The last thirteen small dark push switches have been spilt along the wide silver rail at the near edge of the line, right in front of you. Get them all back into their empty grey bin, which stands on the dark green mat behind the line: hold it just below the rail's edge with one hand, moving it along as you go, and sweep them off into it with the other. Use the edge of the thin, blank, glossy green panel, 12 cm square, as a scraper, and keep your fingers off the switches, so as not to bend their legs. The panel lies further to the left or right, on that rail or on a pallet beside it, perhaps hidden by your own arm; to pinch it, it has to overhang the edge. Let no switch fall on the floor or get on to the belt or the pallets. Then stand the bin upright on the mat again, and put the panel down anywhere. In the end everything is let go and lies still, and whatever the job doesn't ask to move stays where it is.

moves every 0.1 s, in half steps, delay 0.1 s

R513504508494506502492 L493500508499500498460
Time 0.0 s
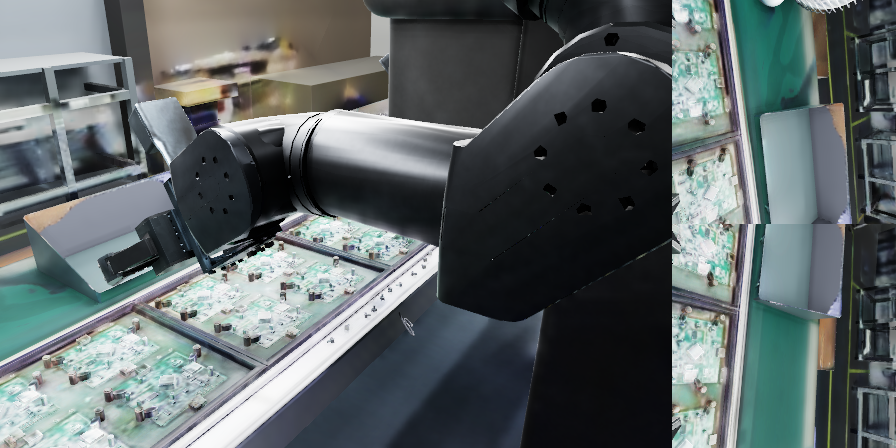C523 R510574488427558536546502589107e618514427 L445576395440559555568501573107e538514314

R528510514488512504493 L485502513496498495460
R560522531478526507494e514478492 L470500530494498492460e440544502
R581528542468536511500e517474490 L456498542493498490461e418560513
R601536553467538509500 L440492557490498490473
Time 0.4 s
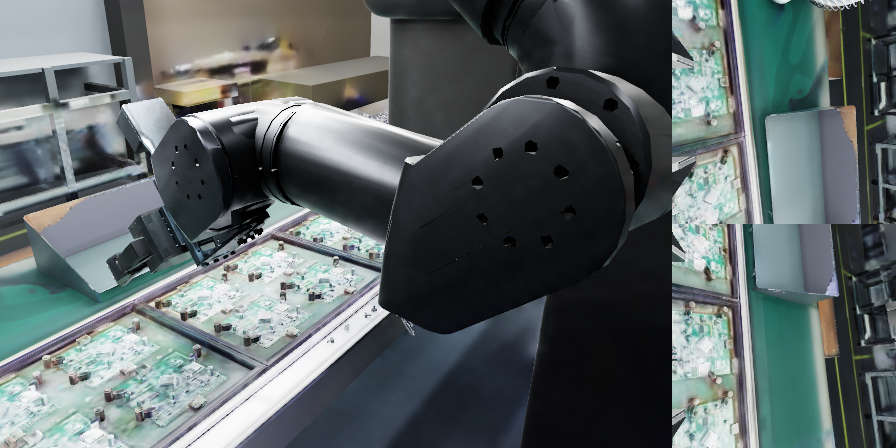C523 R516576492429559538557517580100e619512424 L442578398443565551567500575059e530521316

R605536555464542509500 L430494567491496487486
R606538556463544510500e505490494 L421488575491496487500e382586607
R604534560464544512500e515492514 L420490574488496487500e375570617
R607538558464542509500 L417488576489496488500
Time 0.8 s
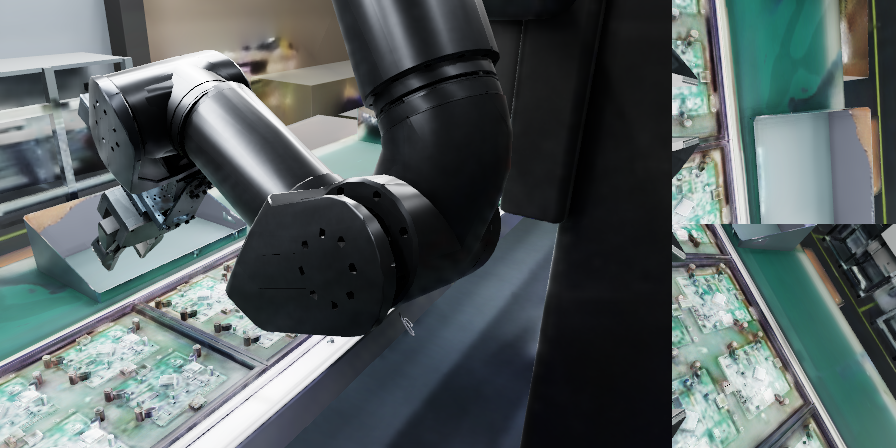C523 R536583502434563541574544551100e619510422 L430579409451577542565500576039e510537333

R604536557463542510500 L420490576489494485500
R601538557464542512500e517500537 L424492576491494484500
R601540560464544512500e528496551 L421492571489494485500
R604546553462540508500 L414502558485494483500e353464563
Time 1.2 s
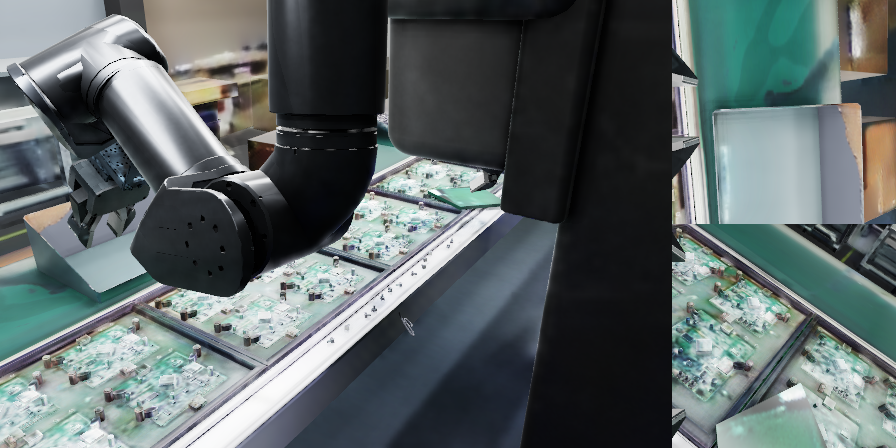C523 R553589512440568542579560516100e621510425 L419579423458584535563499578039e490542353

R601544553463540510500 L413500561485494483500e370454576
R595542554466540510500 L427504556489496488500
R591546552467540512500e519498570 L439508552493498490500
R569552546476528508500e516498573 L450516544495500494500
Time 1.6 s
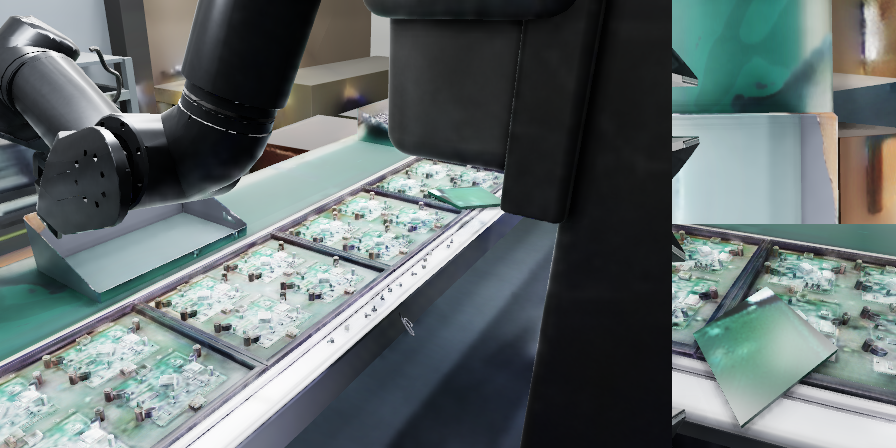C523 R575599523446575538569566470100e624512437 L402582435468592524559500581039e464534366

R556566529481516501500 L454520539e438458511
R521538515491508502500 L473514517e462474496
R503512508 L490504497
L500500500
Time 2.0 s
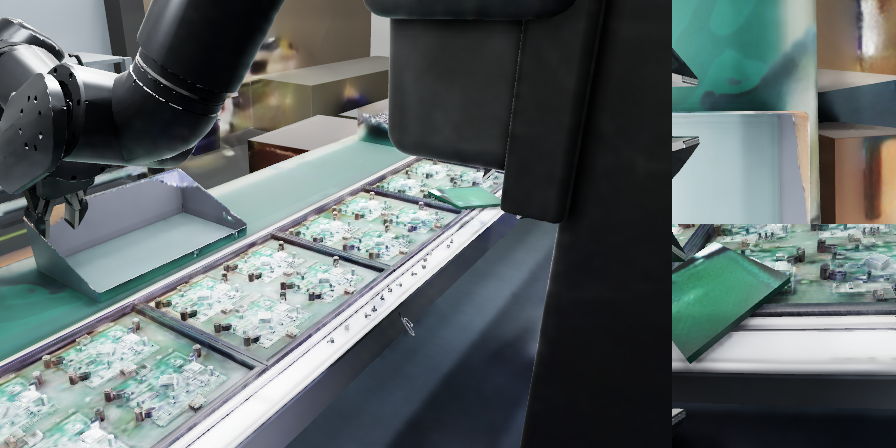C523 R584608528448578536564563456100e625513447 L395585441470593523559500581039e455528370

hold
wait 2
R498506501
R498510501
R497512502499500498500
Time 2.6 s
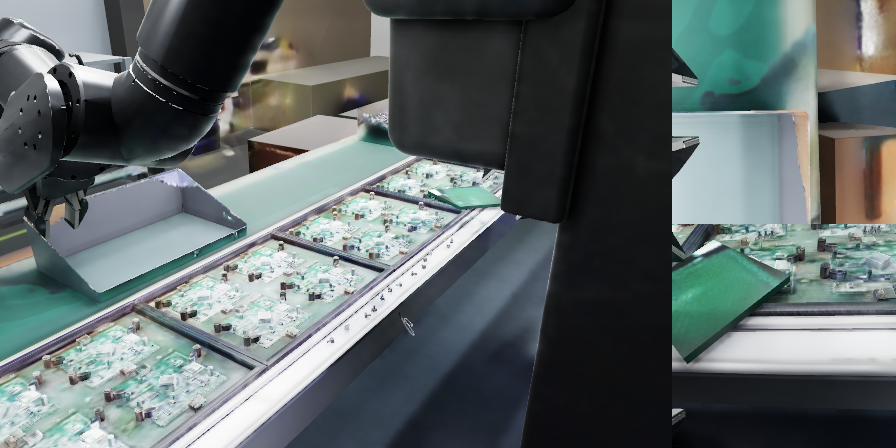C523 R584609528448578536564563456100e624513447 L395585441470593523559500581039e454527370

R498512504
R496512505499500498500
R495512504
R495512504498500497500e502498513
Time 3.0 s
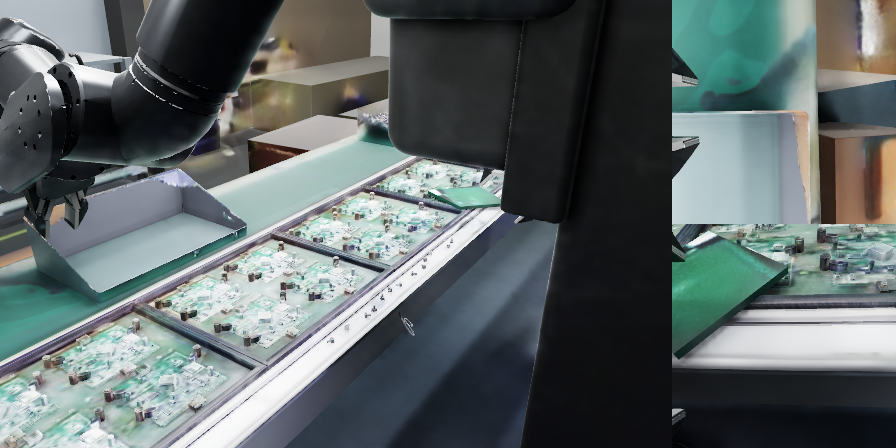C523 R584612529449579535565562455100e624515449 L395585441470593523559500581039e454527370

R497512502e503498515
R498512501
R498514501497500500500
R495512504498500497500
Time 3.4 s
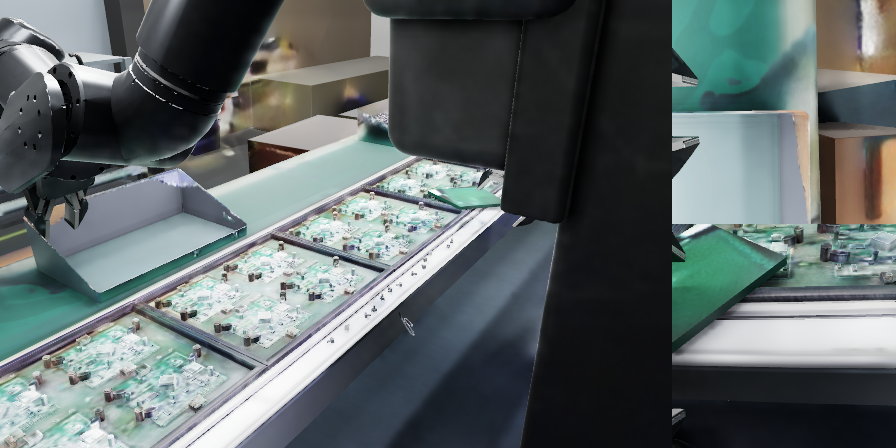C523 R583614529451580534566560454100e623515451 L395585441470593523559500581039e454527370

R495506504
R495506504
R497510502
R497512502
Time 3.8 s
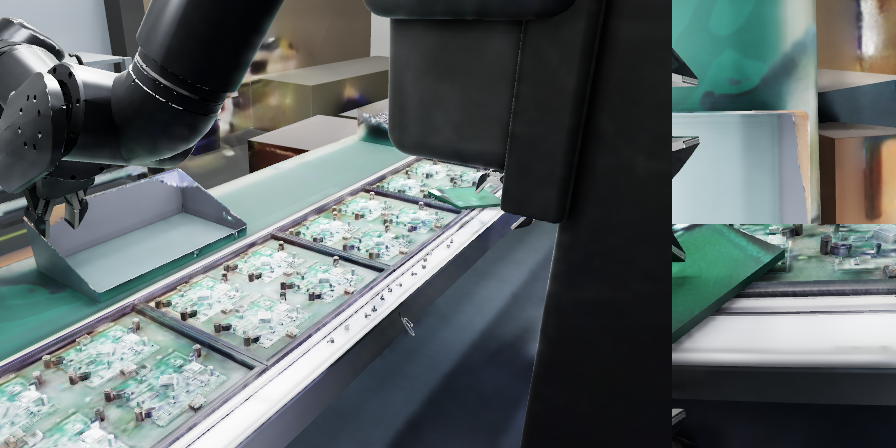C523 R583616530452581534566559454100e622516452 L395585441470593523559500581039e454527370

R497512502
R497508502
R498506501
R498504501
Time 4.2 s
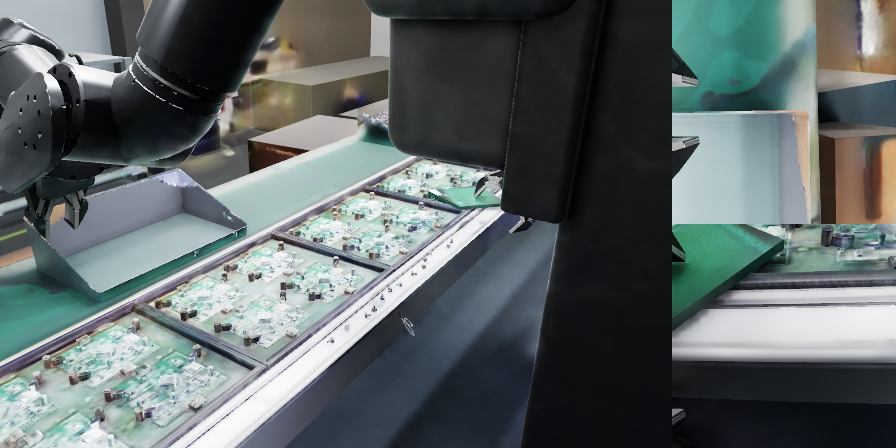C523 R582618530452581534566559454100e622517453 L395585441470593523559500581039e454527370

R498504501
R498502501
R500502500
R500504500
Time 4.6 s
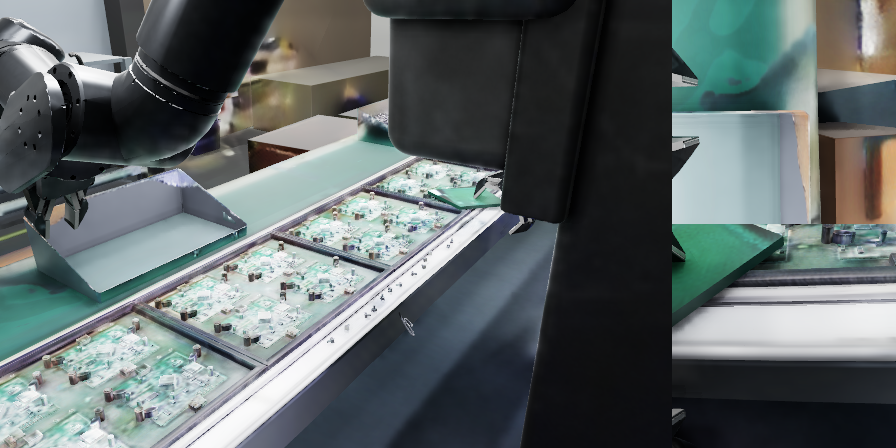C523 R582619530452581534566559454100e621517454 L395585441470593523559500581039e454527370

R500504500
R500504500
R500504500
R500500500
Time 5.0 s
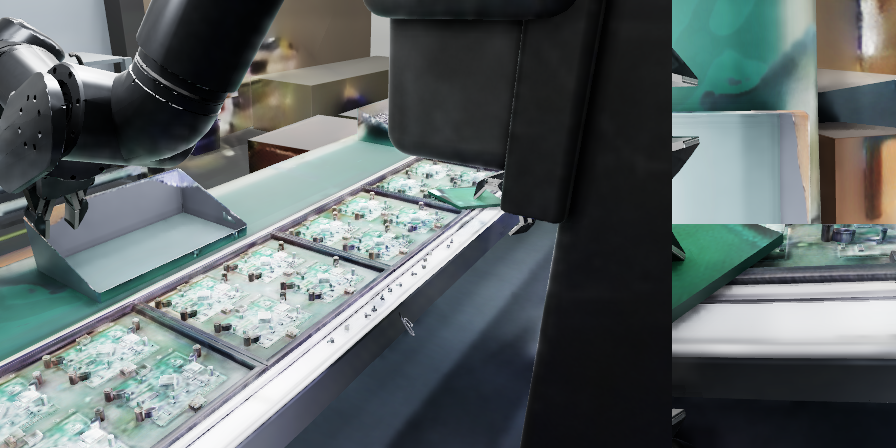C523 R582619530451581534566559454100e621517454 L395585441470593523559500581039e454527370

hold
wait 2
R500500497
R501502494
R504502482500506500500
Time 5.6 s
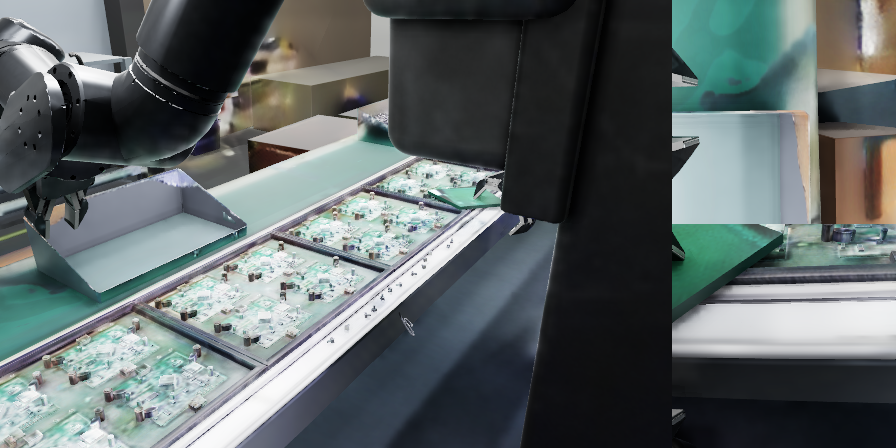C523 R582619530452581534566559454101e621517454 L395585441470593523559500581039e454527370

R506502468498512501500
R510504456498514501500
R510506450500516500500
R513506446500516500500
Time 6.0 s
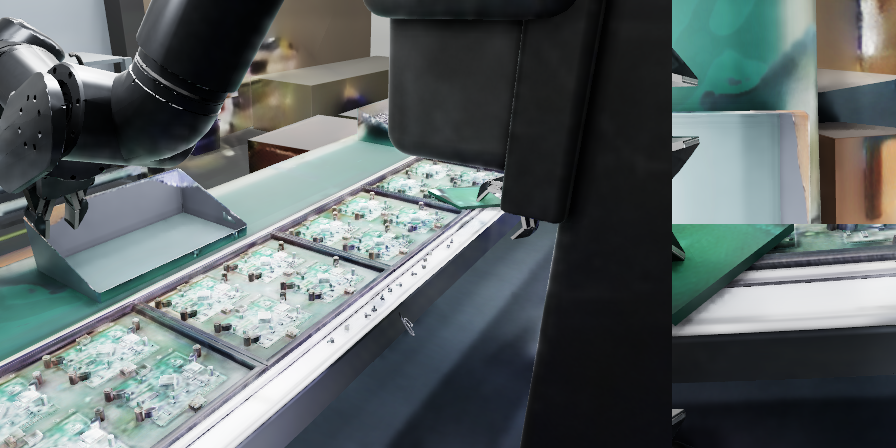C523 R583619525454580538562560449100e621517446 L395585441470593523559500581039e454527370

R514506445497516500500e510480453
R513506451497514500500e515474467
R509506448497510500500
R504504462497508500500
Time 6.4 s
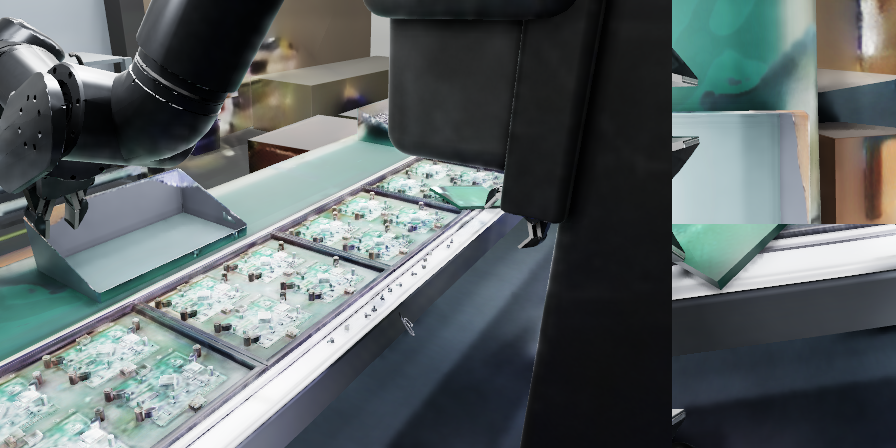C523 R585620516459580543556559443100e622514437 L395585441470593523559500581039e454527370

R503502478498506501500
R500492493506506505500e518478504
R497486500513506511500e523474508
R496486495523504521500
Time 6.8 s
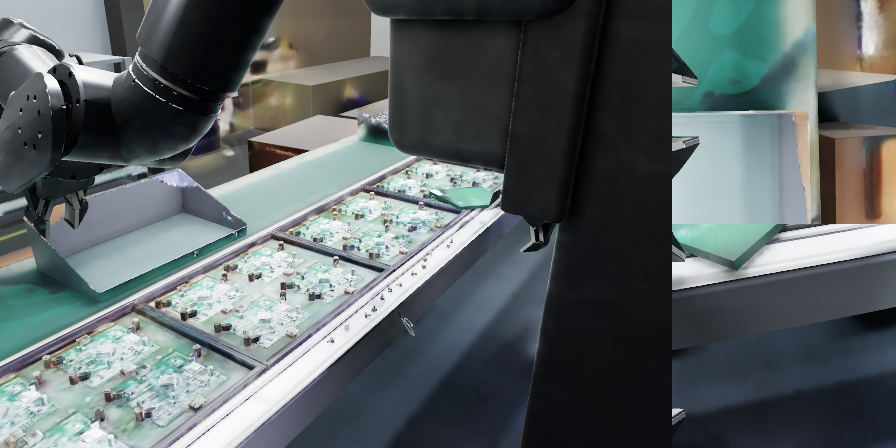C523 R585619514459578548551563441100e622513434 L395585441470593523559500581039e454527370

R500484503534512530500
R507490500536516528500
R504488505537516530500e486522508
R502496503520508517500e497510517
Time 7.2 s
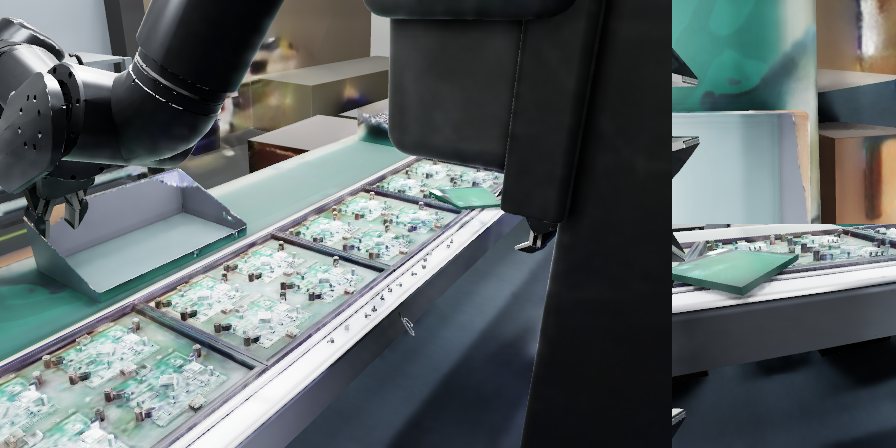C523 R585615515450557566535582455100e621513432 L395585441470593523559500581039e454527370

R498508494
hold
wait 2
R496500525494482495500
R491502549487464489500
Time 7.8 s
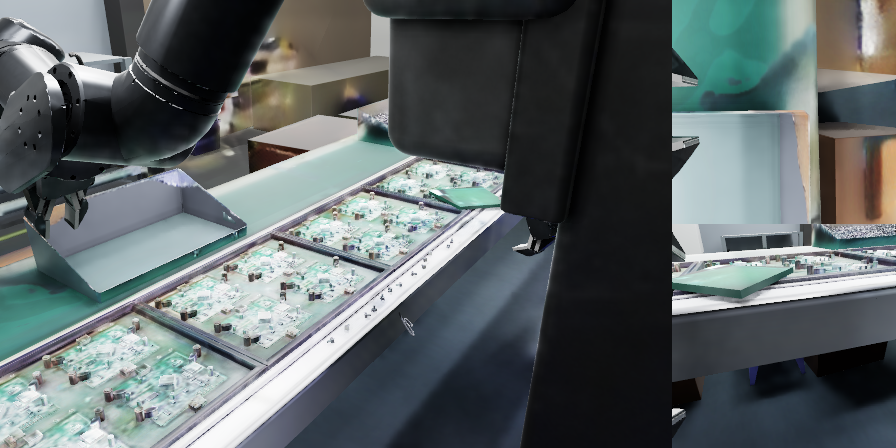C523 R585615515447548570528588461100e621515436 L395585441470593523559500581039e454527370

R493504572492460489500
R493512572495462489500
R492518553496472491500
R491520539498482494500
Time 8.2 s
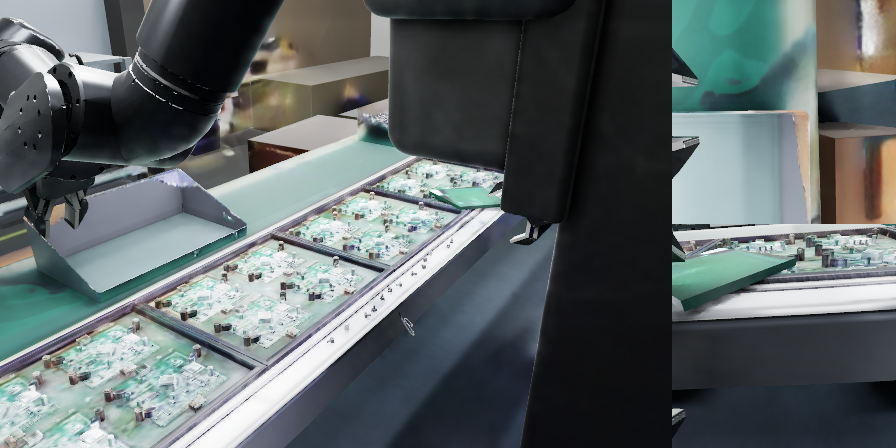C523 R584617525436556552543583464100e624514454 L395585441470593523559500581039e454527370

R493520515499492498500
R496516508
R499514498
R500510500
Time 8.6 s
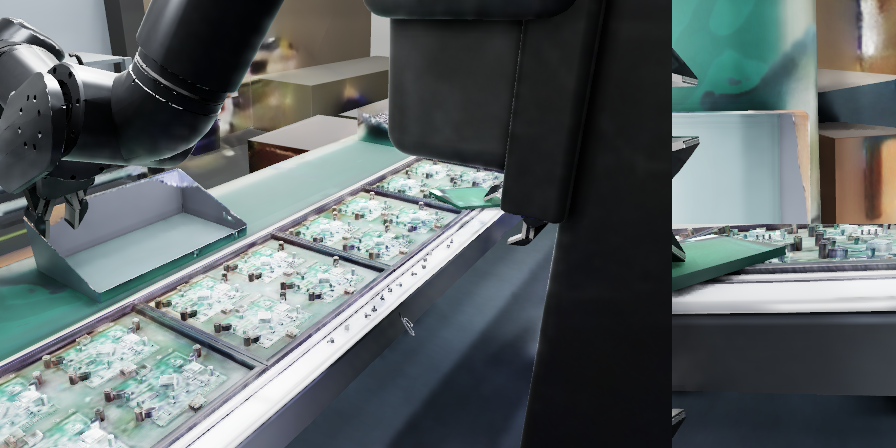C523 R583621530433558547548581467100e621516462 L395585441470593523559500581039e454527370

R506508498499502498500
R511506495499506498500
R517506493499508498500
R523506491499508498500
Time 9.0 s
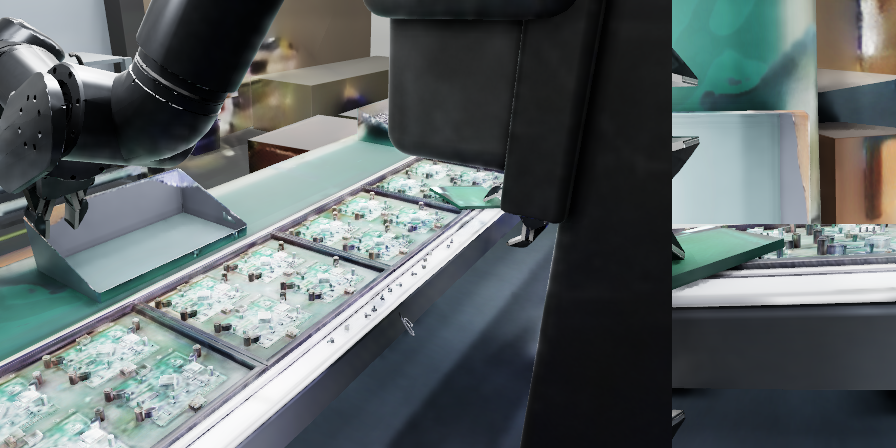C523 R583621530434558548546582466101e621517462 L395585441470593523559500581039e454527370

R518506491499506498500
R512506493
R510506493
R508506494
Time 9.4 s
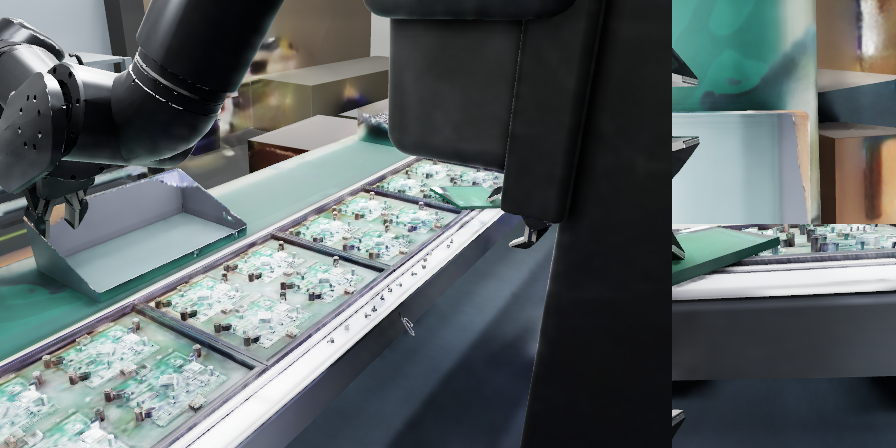C523 R585621529435557550545582465101e621517461 L395585441470593523559500581039e454527370

R508504494
R508504494
R508506494
R508506494
R506504495
R506504495
R506504495
R508508494
R510510493500502500500
R514510492504506505500
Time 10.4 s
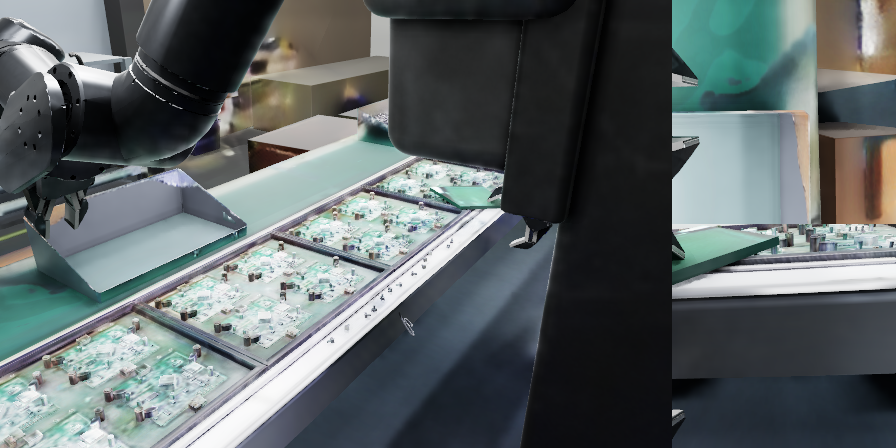C523 R585621529435557551545582465101e621517461 L395585441470593523559500581039e454527370

R519512489506508508500
R519512489508510511500
R517512490510510510500
R516512488508510507500
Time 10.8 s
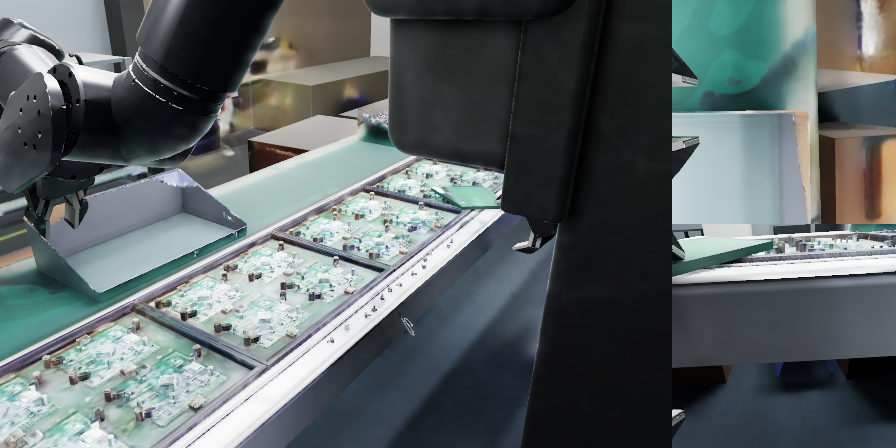C523 R588622529434548558536588468101e618520460 L395585441470593523559500581039e454527370

R517512485505508506500
R517510483501506502500
R514510485498506497500
R509500486499506498500
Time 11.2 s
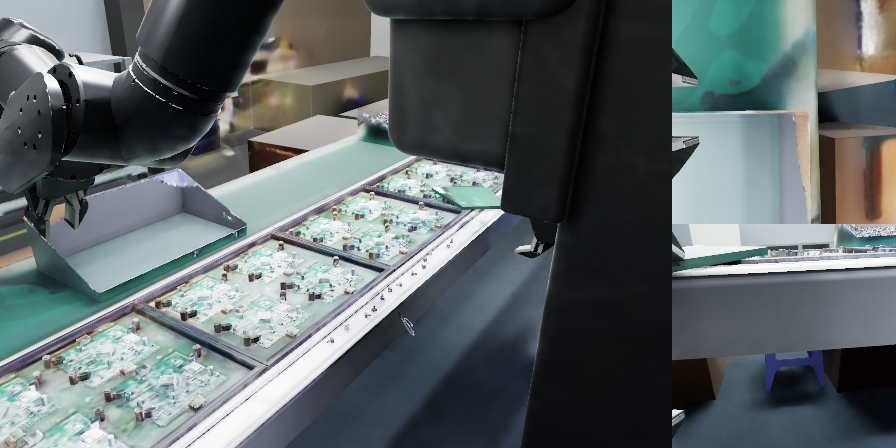C523 R590622528435542564530591471101e615523460 L395585441470593523559500581039e454527370

R506492488500504500500
R502470496507506510500
R496450508519510519500
R496468505513506511500
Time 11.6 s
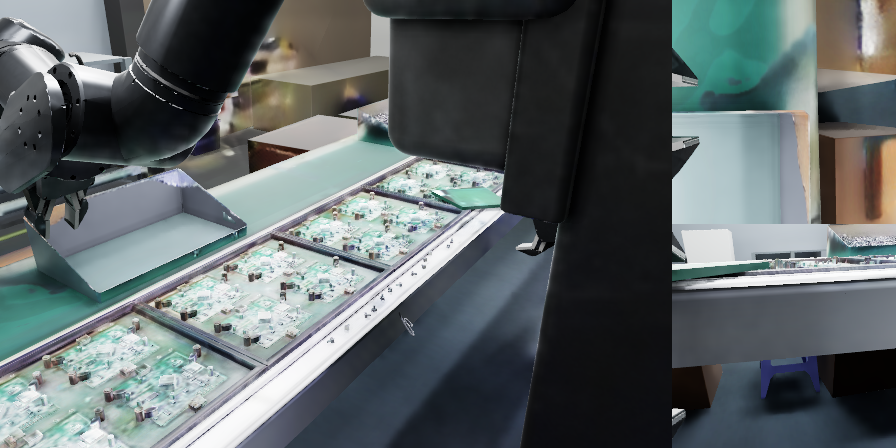C523 R591618527436537568525593473100e617522456 L395585441470593523559500581039e454527370

R497492500
R500496503
hold
hold
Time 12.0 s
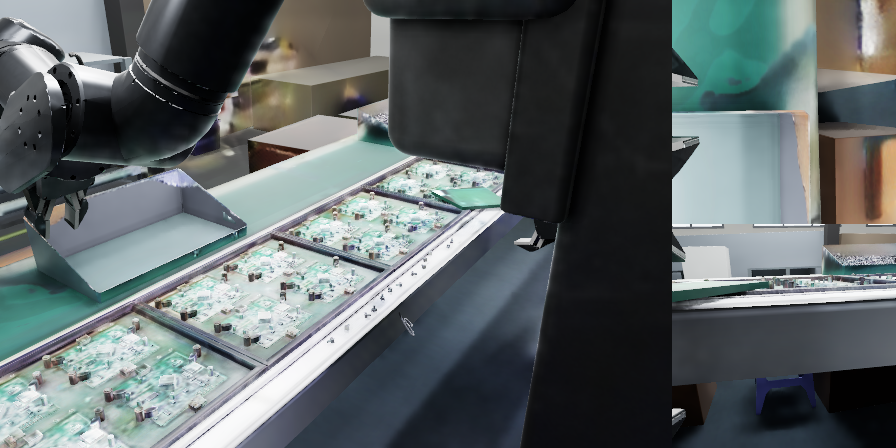C523 R590616527436533570522595476100e617521455 L395585441470593523559500581039e454527370

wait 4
R515470489506486508460
R529440479513472515460
R526464491510470507460
R505494504505470504460
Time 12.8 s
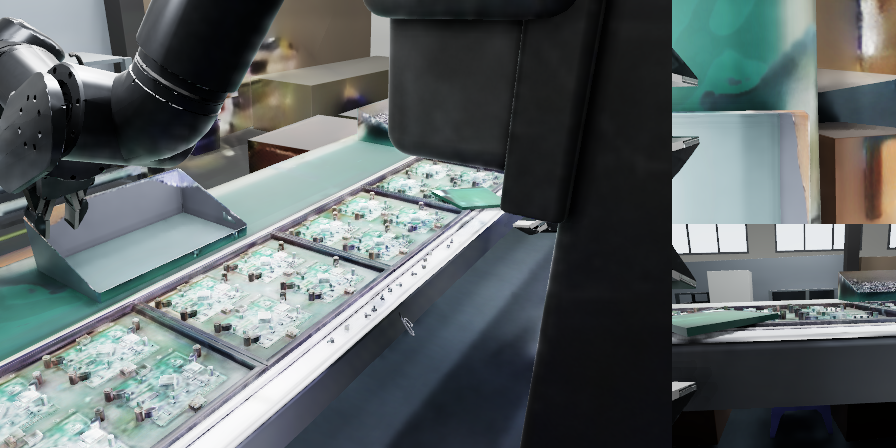C523 R593608524426523563517597485065e619520459 L395585441470593523559500581039e454527370

R486502515502482503470
R485502521500496500483
R490502507500500500495
R494500502
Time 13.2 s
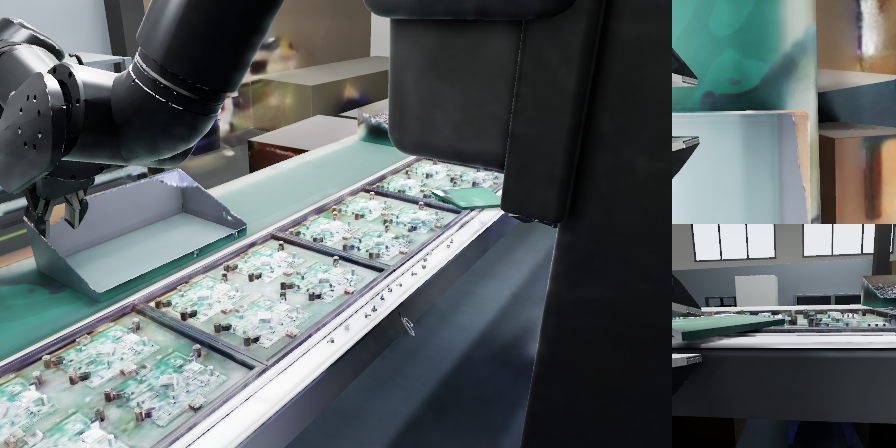C523 R592608526420521556517598488030e615521467 L395585441470593523559500581039e454527370

R497500502
hold
hold
hold
R500500500500500500471
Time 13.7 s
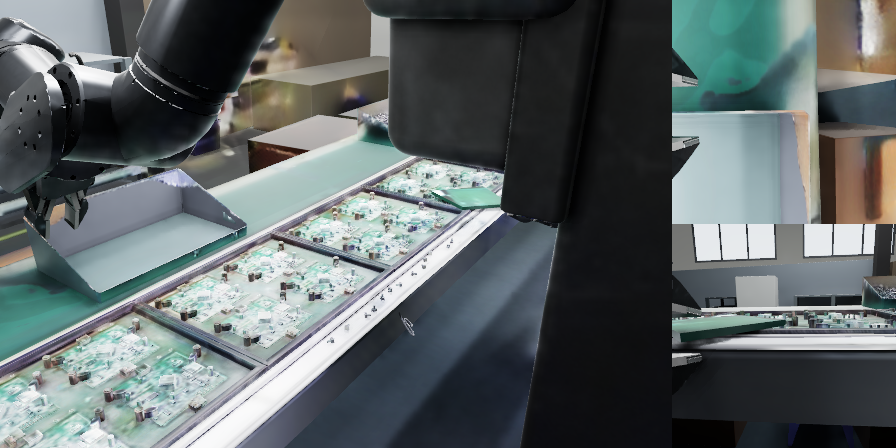C523 R592608526420521556517598488029e615521467 L395585441470593523559500581039e454527370

R500500500500500500471
R500500500500500500483
R500500500500500500493
R504500495501504502493
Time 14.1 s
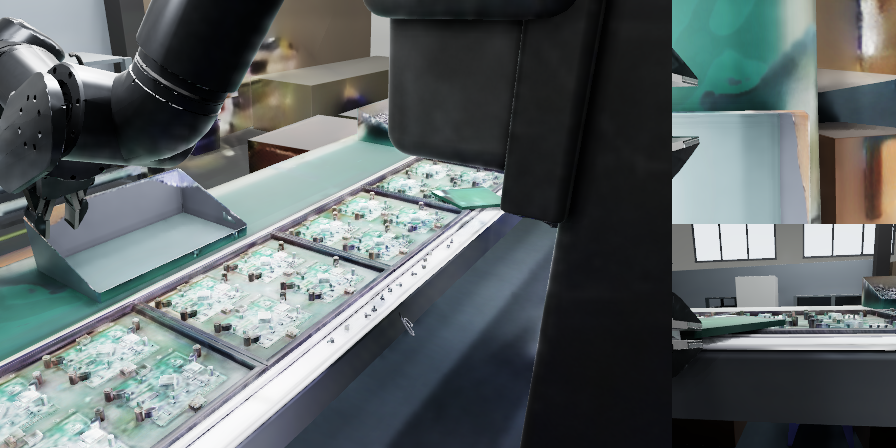C523 R592608526420521556517598488008e615521467 L395585441470593523559500581039e454527370

R508500487504506505493
R513502473506510508493
R515506467506514508493
R516510461507516510493
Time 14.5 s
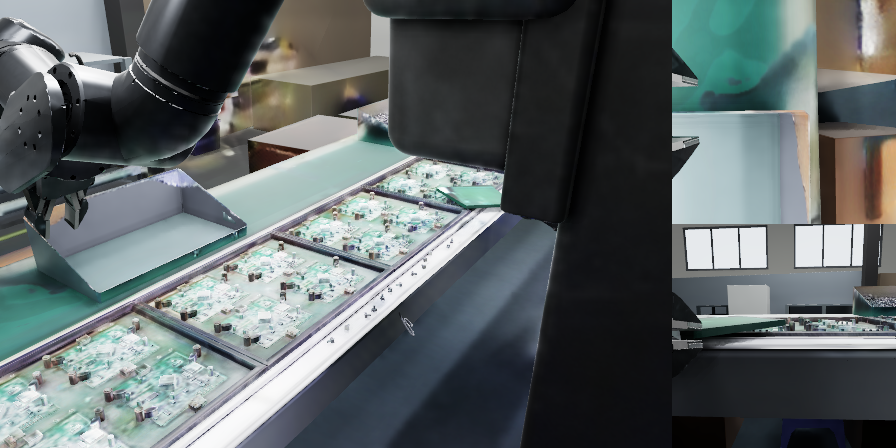C523 R594608523422515561513599491008e614523465 L395585441470593523559500581039e454527370

R518510464508518511493
R512512469507516510493
R508510474506512508493
R502506486502506503493
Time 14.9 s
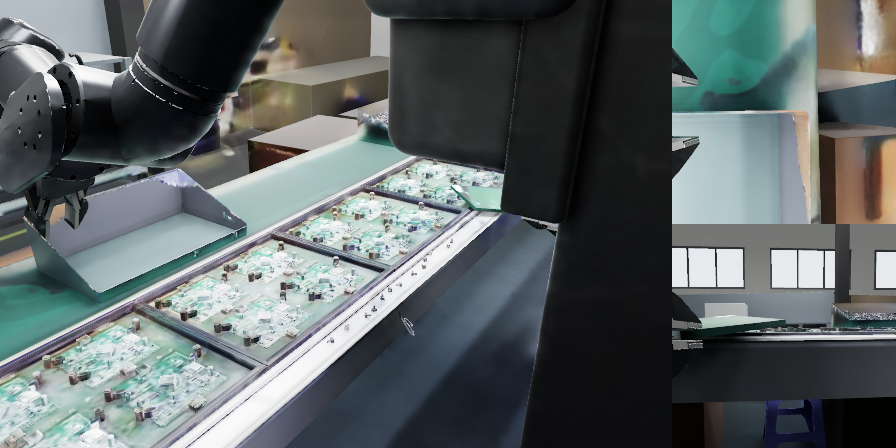C523 R598609516429506570504600496008e608528462 L395585441470593523559500581039e454527370

R493506500e496504498
hold
hold
hold
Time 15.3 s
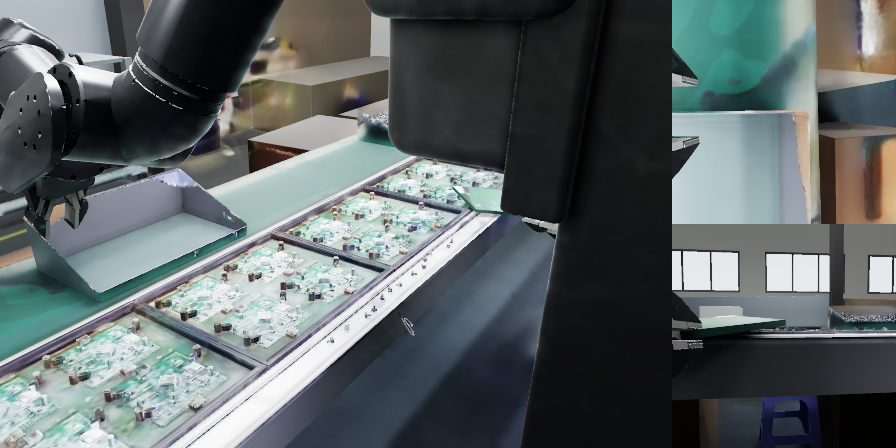C523 R598610515430505572504600497008e605530463 L395585441470593523559500581039e454527370

hold
R500500497500500500525 L497510502
R500500497500500500525 L494520505
R498500504501504502519 L489540508
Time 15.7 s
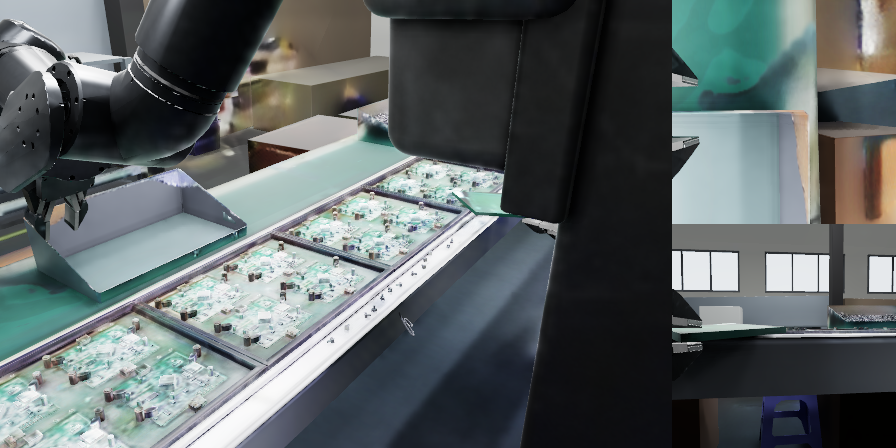C523 R598610515430505572504600496012e605530463 L395585441470593523559499581039e454527370

R494500509502508503505 L484554512e477480502
R487500519506518508500 L484562512e476478511
R483498525507526510500 L480562510
R476500528508530511500e486512468 L484554512
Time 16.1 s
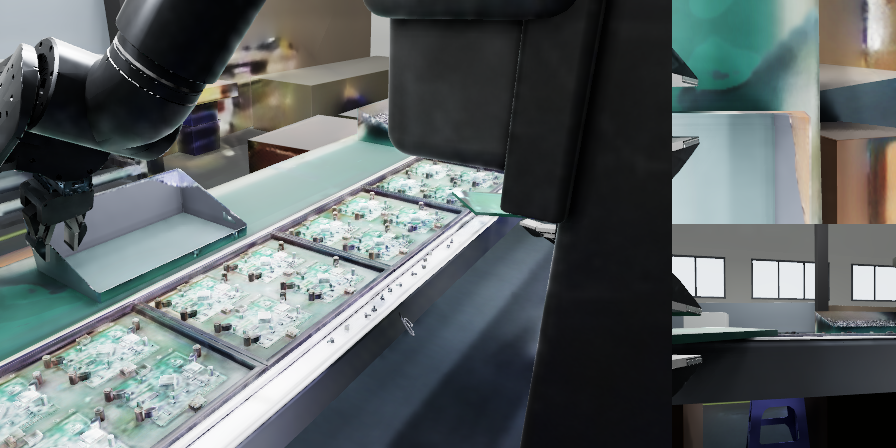C523 R597610517435502576501600498031e605531462 L392595443470592523559499581039e451524371

R482496526511530512500e477516475 L488544511
R487500517506518508500 L495524506
R492500509502506503500 L500506503
L501500504
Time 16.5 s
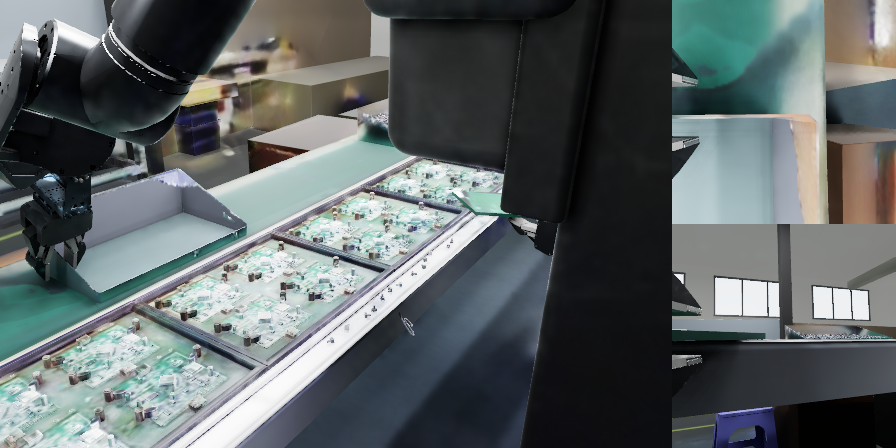C523 R593610522450494587494600504031e601533456 L389604445470593522559500581039e449522376

hold
hold
hold
hold
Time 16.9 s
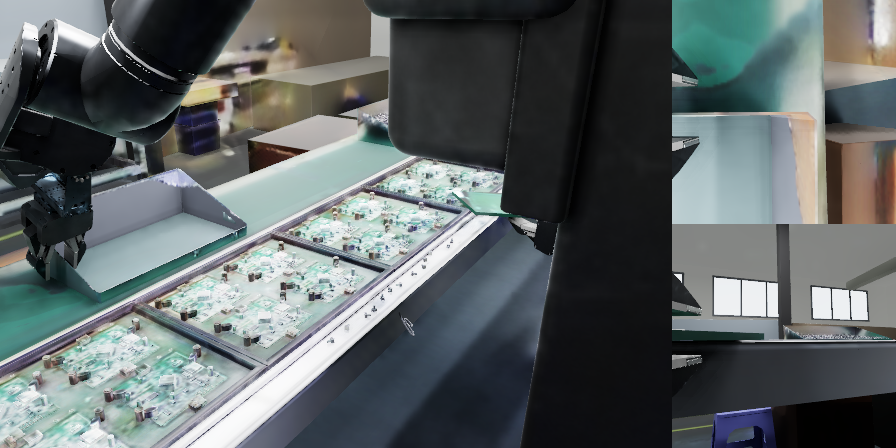C523 R593610522451494587494600504031e601533456 L389604445470593522559500581039e449522376

hold
R500500500500500500469 L500500500500500500461
R500500500500500500469 L500500500500500500461
R500500500500500500481 L500500500500500500475
R500500500500500500494 L499500498500500500495
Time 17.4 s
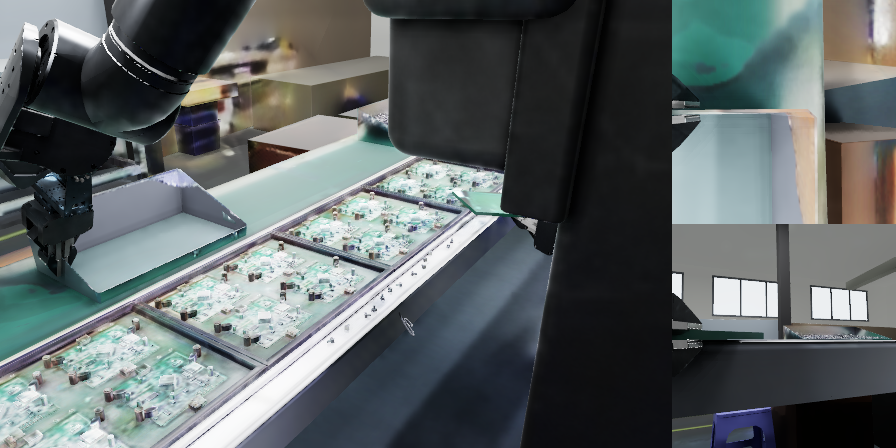C523 R593610522451494587495600504008e601533456 L389604445470593523559499581004e449522376

R500500500500500500494
R500500500500500500494
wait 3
R500492500 L500488497
R500486500 L500478497
R501472494503496500494 L515462487498498497498
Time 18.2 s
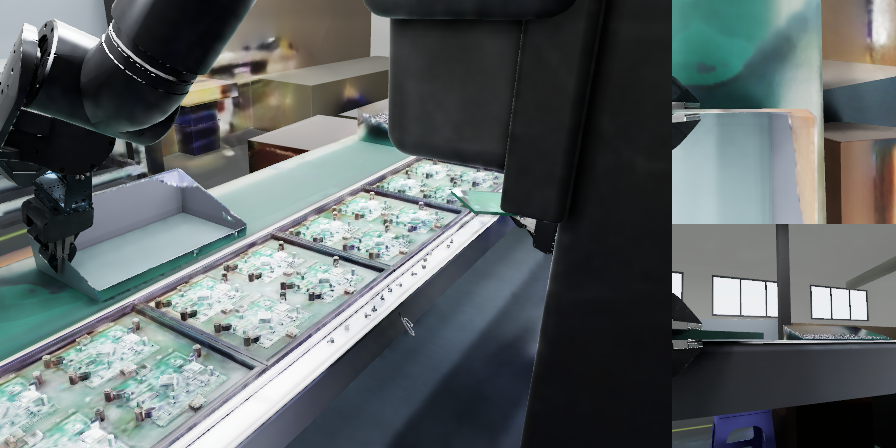C523 R593609523451494587494600504008e603532454 L389603445470593523559500580003e450522375

R501462494506494498494 L529450476498498494498
R495454494512490493494 L557452463500498490498
R490452490520484490494 L583462447498498487498
R483456487528478487494 L605476433494500482498e549544442
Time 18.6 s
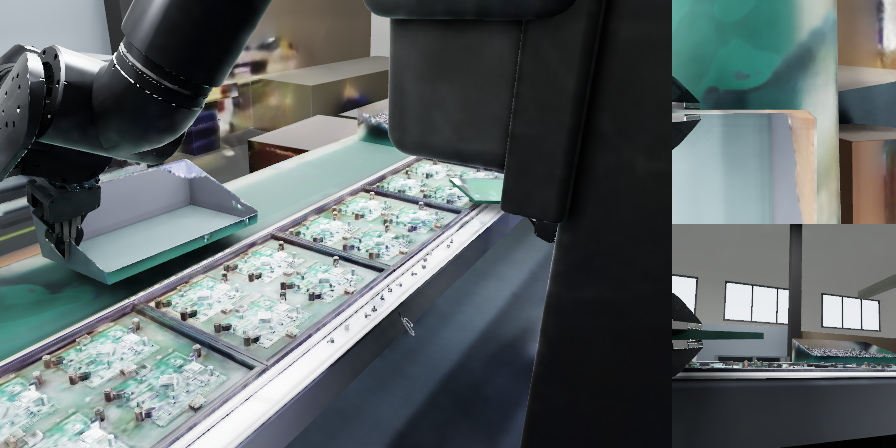C523 R592601522446489583497599511008e609528448 L398594439474595519559500581003e453527369

R477460489531474485494 L609480429496498481498e556540444
R472462493533472484494 L608488421493498483498
R474460492533470484494e515488527 L612490423491498482498
R474462492534470485494e517488527 L616492425491500482498e509492377
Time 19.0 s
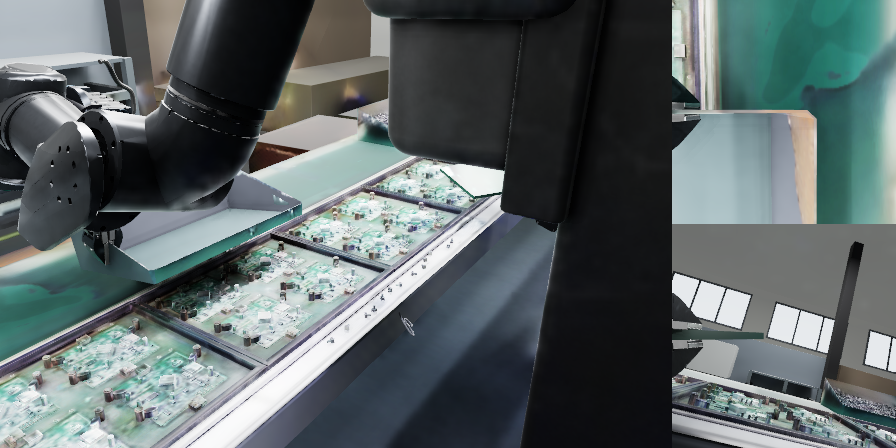C523 R588593520432479570503595531008e611526449 L418589426484598513558498582003e464534360

R472464489533470484494 L613496417488502484498
R473464490533470484494 L616498412485506486498
R475460489534470485494 L621494418485504483498e490448388
R476464491533472484494 L618492418487504482498e495448402
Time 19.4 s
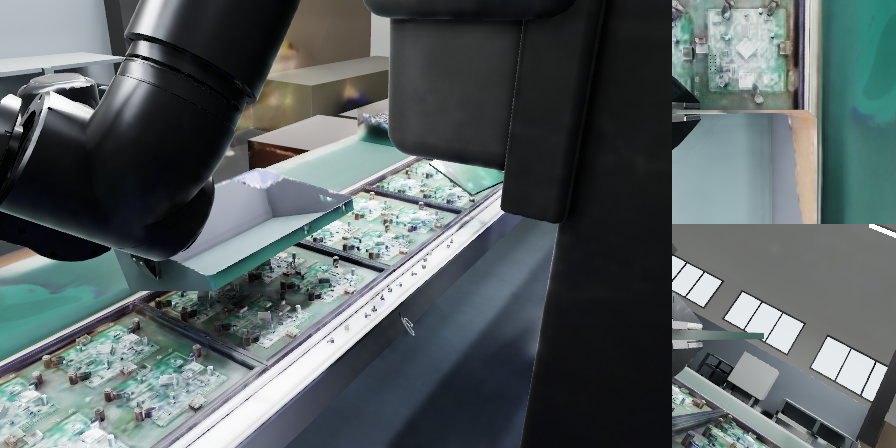C523 R582584517415473545504582557008e615524454 L443587409498600506556496583003e465529333

R477466489533472484494 L618490418488504484498
R482472486535470484494 L621490421490502483498
R485478483535470484494 L624488422489502481498
R488486484533472484494 L618486421489502481498e503442433
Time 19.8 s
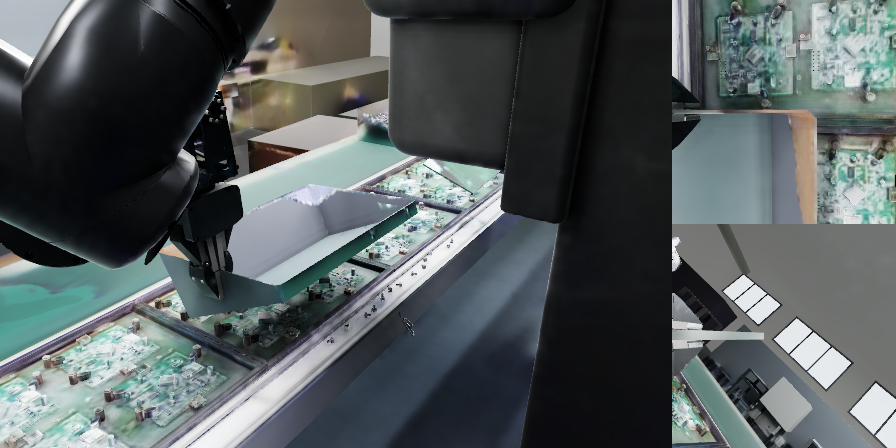C523 R577578514405476519499564577008e618521457 L467585393510599497556497583003e467520316

R490492480533472484494 L620488420489502481498e497434438
R493496478534470485494 L618492421488502484498
R496498478534470485494 L620498427490502483498
R494500482533472484494 L616526445492502486498
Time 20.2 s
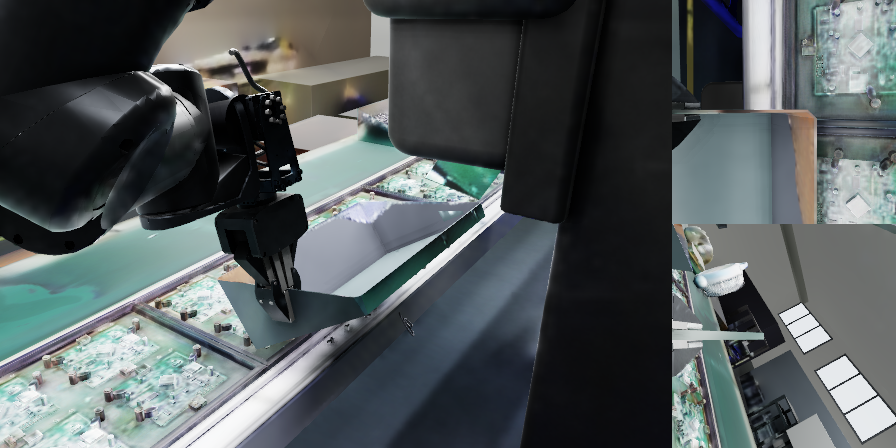C523 R576576510401484496489546588008e618520461 L486583379519598490556497583003e468510305

R495500479533472484494 L609552459495502489498e533510491
R495498476533472484494 L607574483498500491498e543534508
R496498478533472484494 L596588496
R498498477534472485494 L589578519
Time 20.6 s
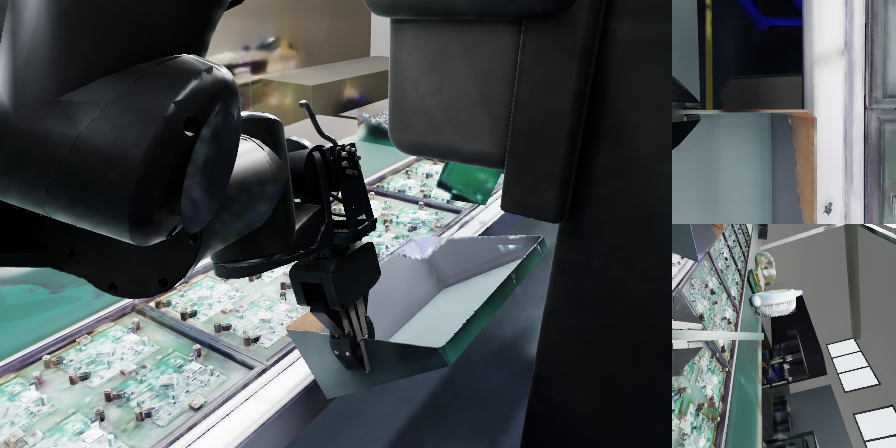C523 R574576505404502472473523594008e620517465 L509596371524596487557497582003e477513304

R499498478534472485494e521464532 L581566532
R497502482525478487494e518466534 L569552553
R501512477518478487494 L562544564
R499518481511486492494 L553532568
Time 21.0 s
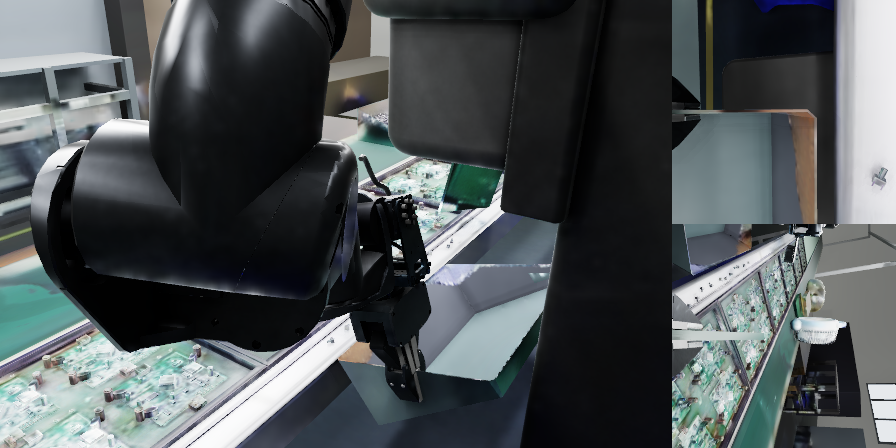C523 R573577501411519458458506591008e623512469 L523610378525596486556497583003e490525312

R496522491505494496494 L550522565
R495528494 L547514564
R492530493e479520513 L545508564
R491530494e477520517 L543508562
